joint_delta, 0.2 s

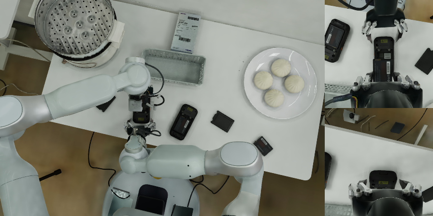R joints 3 84 -85 94 -61 -11 -70, 404 114 21, 51 10 -85, -19 98 0, 84. L joints -19 -56 70 -87 15 -24 72, 489 121 116, 0 0 -100, -17 99 0, 49. Camera 317 -4 1233, 12 3 -99, 22 -98 -1

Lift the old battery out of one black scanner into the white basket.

R491495509502494504496501 L479489491516492496512489
